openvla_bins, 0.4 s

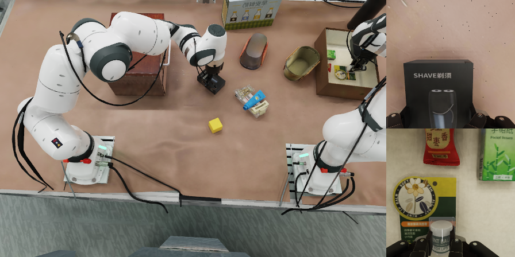R 845 -323 1232, 0 33 94, 15 -93 33, 25. L 94 -250 1206, 0 34 94, 68 -69 25, 73. Camera 1080, 0 -34 -94

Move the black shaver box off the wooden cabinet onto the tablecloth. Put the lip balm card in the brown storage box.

128 128 128 127 128 128 130 128 128 128 128 128 128 255
